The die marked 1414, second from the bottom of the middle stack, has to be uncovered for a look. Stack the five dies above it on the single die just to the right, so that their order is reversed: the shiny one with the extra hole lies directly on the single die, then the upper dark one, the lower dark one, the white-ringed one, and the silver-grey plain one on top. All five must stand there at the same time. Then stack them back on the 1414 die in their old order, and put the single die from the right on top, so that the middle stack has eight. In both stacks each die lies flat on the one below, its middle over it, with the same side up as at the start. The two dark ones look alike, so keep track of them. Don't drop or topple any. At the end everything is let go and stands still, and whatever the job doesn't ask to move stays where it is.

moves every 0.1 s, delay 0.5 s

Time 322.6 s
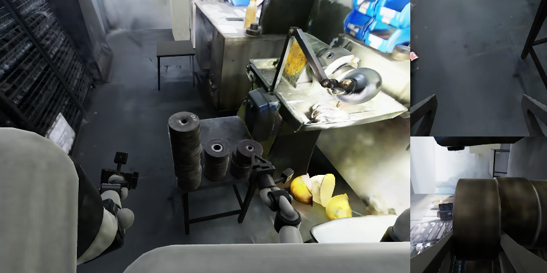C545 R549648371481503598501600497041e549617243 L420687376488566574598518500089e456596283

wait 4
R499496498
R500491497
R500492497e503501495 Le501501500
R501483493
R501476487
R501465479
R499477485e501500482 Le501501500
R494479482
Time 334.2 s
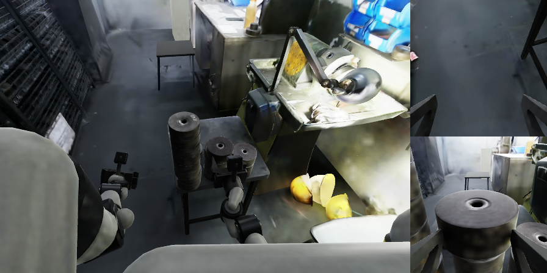C545 R519639363480500598598500520069e552616238 L420687376488566574598518500089e456596283

R499496511
R499496506
R500496504e505500504 Le501501500
R501497496499499499500
R503496497e509501496 Le501501500
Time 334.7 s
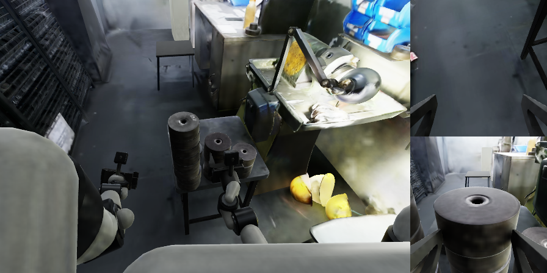C545 R518640369480500598598500520070e550616243 L420687376488566574598518500089e456596283

R503498490498500500500
R510504480497501500520
R517508471497501500520
R516513475497500499512
R521517490497500499500e499501486
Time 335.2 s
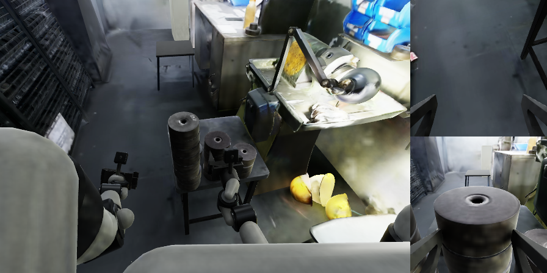C545 R518639371480502598598500520070e549616243 L420687376488566574598518500089e456596283

R527519502497500500500e497501498
R531519507
R516511505
R516511506499499500500
R522512507498499500500
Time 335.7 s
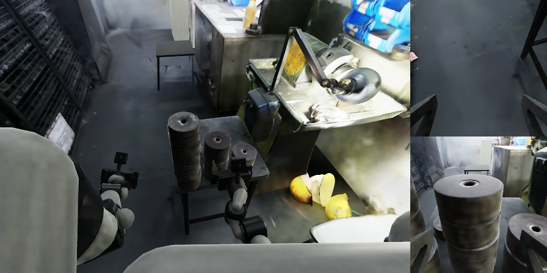C545 R523642361480506598598500521088e554616235 L420687376488566574598518500089e456596283

R527514508
R519511506
R509506504
R508503504499500500500
R509504504
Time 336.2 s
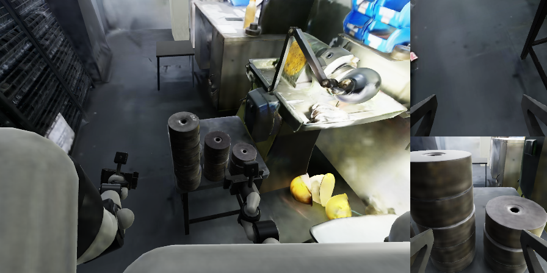C545 R535651363480510598598500520088e554616236 L420687376488566574598518500089e456596283

R512505504
R510506503499499499500
R507503503
R507501503
R507502503
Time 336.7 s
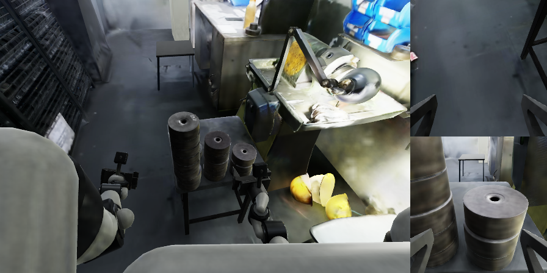C545 R542655366480512597598501520088e556616239 L420687376488566574598518500089e456596283

R507503503500500500500
R506501503
R503499502
R501498502
R501499502
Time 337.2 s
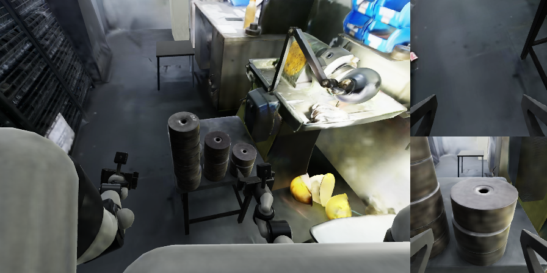C545 R546658366480514597598500520088e558616241 L420687376488566574598518500089e456596283

R501498502
R501498502
R501498501
hold
hold
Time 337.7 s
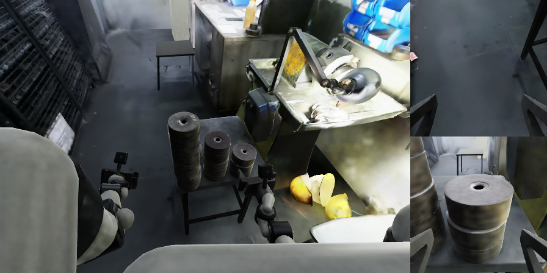C545 R548660367480514597598501520088e558616241 L420687376488566574598518500089e456596283

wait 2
R498500510
R496500520
R495498527
R493495529
R495496523
R496498516
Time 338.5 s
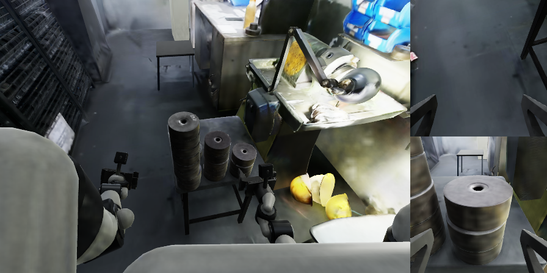C545 R548659367480514597598500520088e558616243 L420687376488566574598518500089e456596283

R496499510
R497500507
R499499505
R500499504
R500499503500501500483
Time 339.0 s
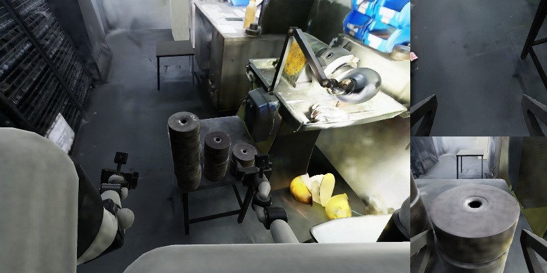C545 R547659378480514597598500520088e557615253 L420687376488566574598518500089e456596283

R500499503499501499482
R500498503500501499483
hold
R500499497
R501497492
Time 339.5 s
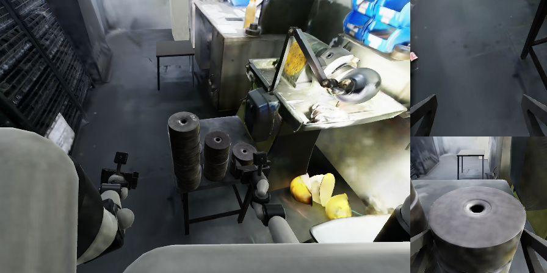C545 R546660380479514597598500521089e557614256 L420687376488566574598518500089e456596283

R502500484
R503497480
R503497480
R501497482
R500499486
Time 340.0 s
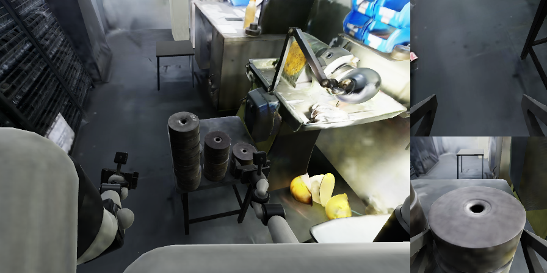C545 R546660380480515597598500520089e557614255 L420687376488566574598518500089e456596283

R500498491
R499498494501499501514
R499497496
R501498490
R501501484
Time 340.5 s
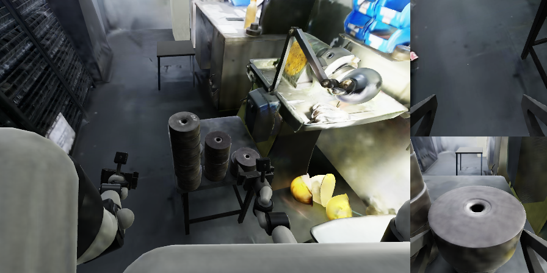C545 R548660372481516597598500519088e557616247 L420687376488566574598518500089e456596283

R501505482
R500508483498500504500
R499504487498501507500
R498503488498500508500
R499505488498500508500
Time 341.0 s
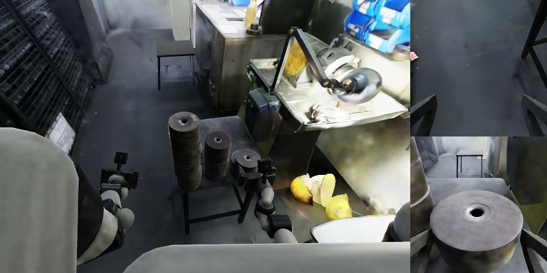C545 R548658370481514597598499520088e558616244 L420687376488566574598518500089e456596283

R500506488498500507500
R499506490498500505500
R499504494495502523500
R499503496492505542500
R498501497492507549500
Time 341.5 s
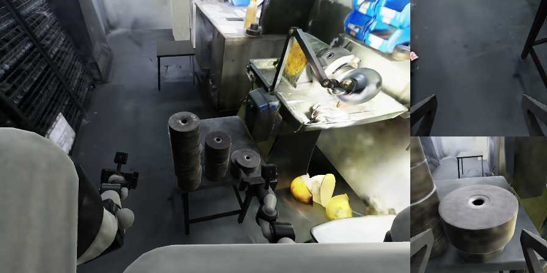C545 R549658365481513597598508518088e558616239 L420687376488566574598518500089e456596283

R495500497492507549500
R497501497492507549500
R498500497496504529500e493500499 Le501501500
R496500498500501509500e506500497 Le501501500
R497502497496503521500
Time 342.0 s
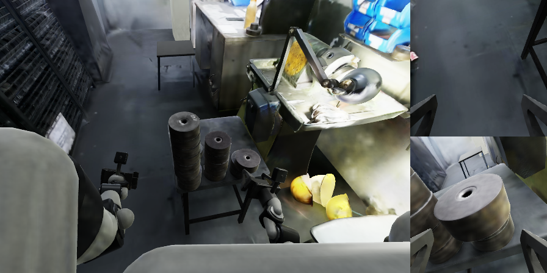C545 R550660363480515597587548510088e555616236 L420687376488566574598518500089e456596283

R500503497496503520500e501500499 Le501501500
R500502498498501508500e507500498 Le501501500
R499502498496503520500
R498503498496502520500e500500501 Le501501500
R499503498498501509500e507500499 Le501501500
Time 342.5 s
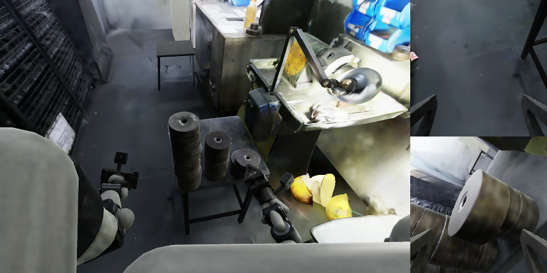C545 R549659362480513597548588498088e549617236 L420687376488566574598518500089e456596283

R499503498496503521500
R499502499504502522500
R499502501513501511500
R498502501510500502500
R499501500503500500500
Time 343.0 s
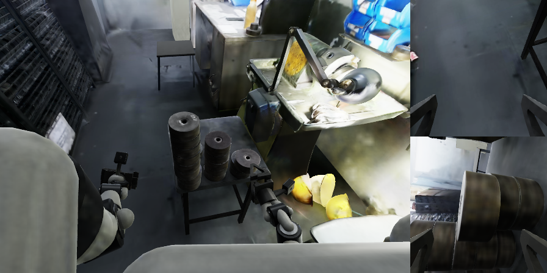C545 R550659362481513597521597491088e549617236 L420687376488566574598518500089e456596283

hold
hold
hold
hold
R500499507501500500487
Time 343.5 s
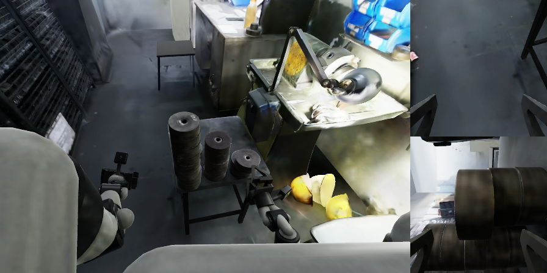C545 R549660362480502598500600498088e550617238 L420687376488566574598518500089e456596283

R500498514501500500487
R500496518501500500492
R499497516
R498500510500500501460
R498501507499500501460
R499503503499500501466
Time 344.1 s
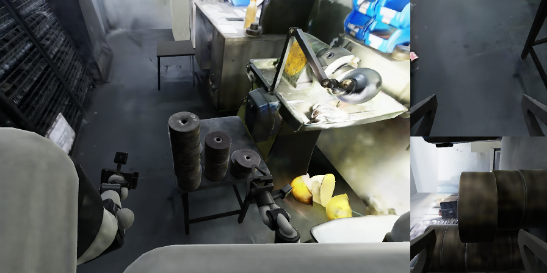C545 R549659364480500598500600500079e550617239 L420687376488566574598518500089e456596283

R499499502500500501486
R500498502501500500487
R500498503501500500487
R499489507
R498478512
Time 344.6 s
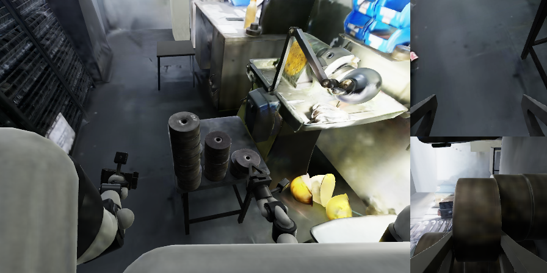C545 R548660369480501598500600499041e551616245 L420687376488566574598518500089e456596283

R498481511
R500484508
R501485508503501501490
R501485508503501501490
R501485508504500501490
R501485508504500501490
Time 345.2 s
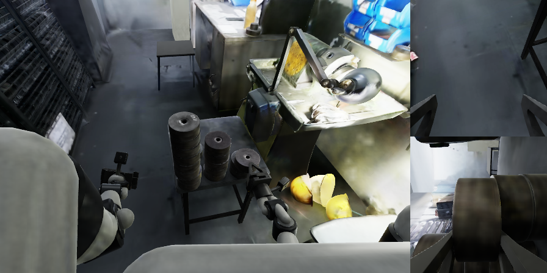C545 R548659369480504598501600497040e551616245 L420687376488566574598518500089e456596283

R500485508504500501490
R501485507504501501490
R501486507504501501490
R501486507504500501490
R501487506504500500490
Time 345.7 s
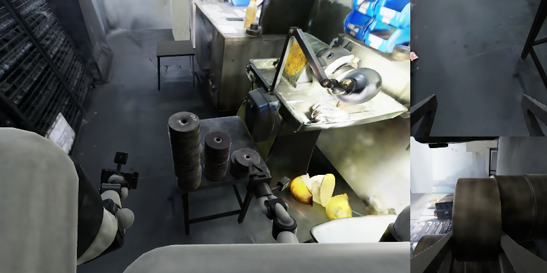C545 R548659369480505598501600495040e550616245 L420687376488566574598518500089e456596283

R501487506503500500490
R500488506503500500490
R500489505503500500490
R499490504503500501490
R499490504503500501490
R499491504503500500490
R499493504
R498496502
R498498501
hold
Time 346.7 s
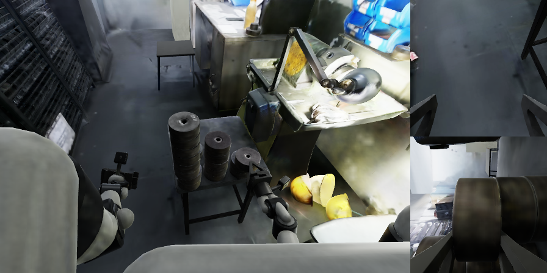C545 R549658370480505598501600495040e550616245 L420687376488566574598518500089e456596283

hold
hold
hold
R501496498
R501491497
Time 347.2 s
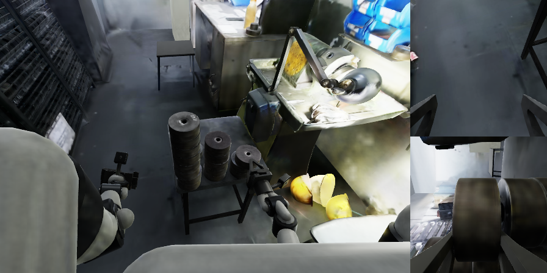C545 R549656371480502598501600498040e550616245 L420687376488566574598518500089e456596283

R501480491
R501474485
R501468477
R500484483e501501480 Le501501500
R501483481
R500477485496499500490
R501461488
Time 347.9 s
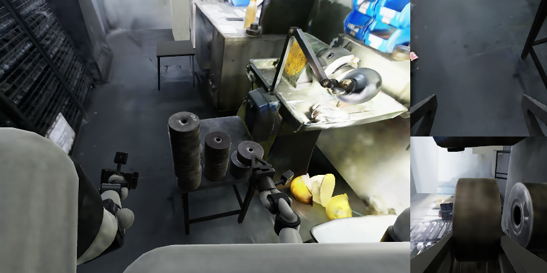C545 R550648370481501598502600500040e549617242 L420687376488566574598518500089e456596283

R499471497e504500495 Le501501500
R493469498
R488471497497498500490
R493483496497499500490e504500497 Le501501500
R483492498
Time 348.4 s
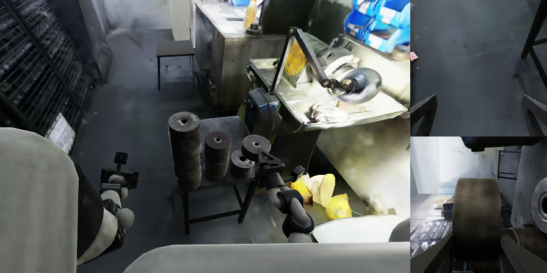C545 R551633363481502598502600498040e548616233 L420687376488566574598518500089e456596283

R486505498e505500495 Le501501500
R475509497497498500490
R473508497497499500490
R482508497497500500490e502500496 Le501501500
R494509497497500500490e511500496 Le501501500
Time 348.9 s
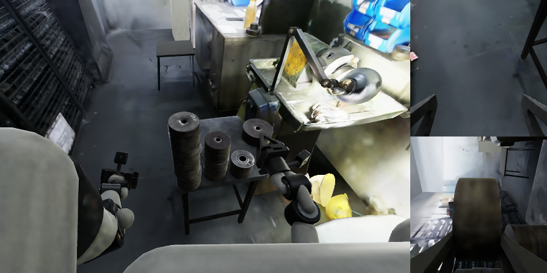C545 R548616364481500598501600500040e548616232 L420687376488566574598518500089e456596283

R489512498497500498490
R487509499497500498490e507500499 Le501501500
R472508499498498499490
R481507499e505500501 Le501501500
R482508500
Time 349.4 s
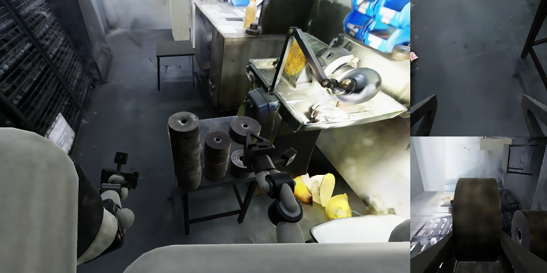C545 R537615364480499598499600501040e548616231 L420687376488566574598518500089e456596283

R492507500e507500501 Le501501500
R495505500e512500502 Le501501500
R489507500
R483511501
R484511499e502500502 Le501501500
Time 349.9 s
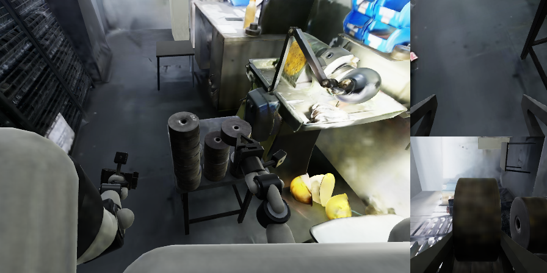C545 R530616363480501598499600499040e550616231 L420687376488566574598518500089e456596283

R486510499
R495505500e507500503 Le501501500
R495505501
R491506501
R491507500
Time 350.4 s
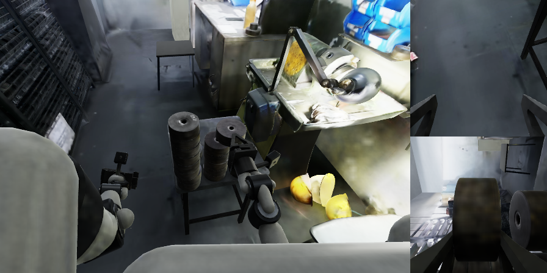C545 R525618363481501598499600499040e553616233 L420687376488566574598518500089e456596283

R494510500
R498510501
R498511501
R498511502
R499510502
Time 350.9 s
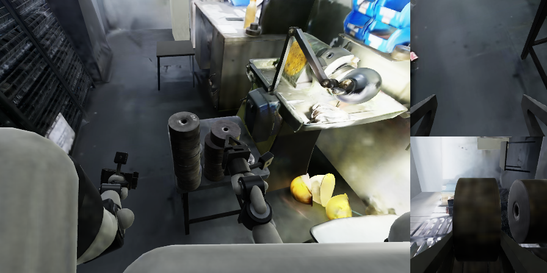C545 R521619364481501598499600499040e554616234 L420687376488566574598518500089e456596283

R500507502
R501504501
R501502501
R500502501
R500502501
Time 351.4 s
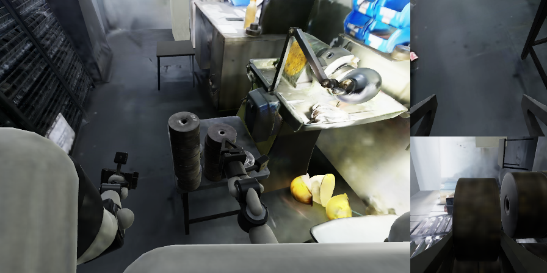C545 R519623364480501598499600498040e553616234 L420687376488566574598518500089e456596283

R500502500
R501503500
R500502500
R500502500
hold
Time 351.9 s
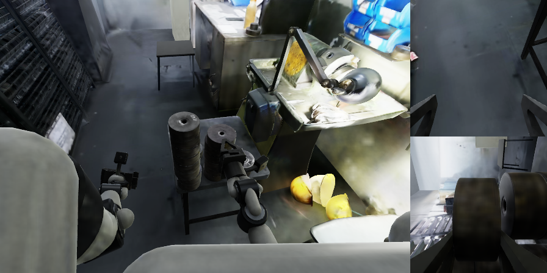C545 R519624364480501598500600499040e553616235 L420687376488566574598518500089e456596283

hold
hold
Re506500501 Le501501500
R497502501
R495504502
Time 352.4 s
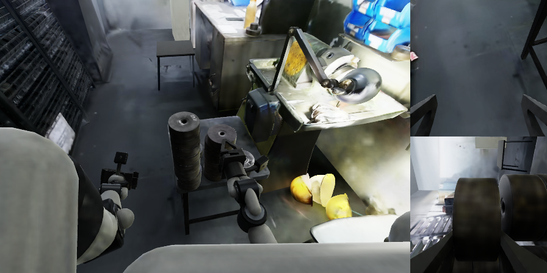C545 R519624364480502598501600498040e553616235 L420687376488566574598518500089e456596283

R496511502
R499517501
R501516499
R504512498
R504512497
R503516495
R503515495497501500490
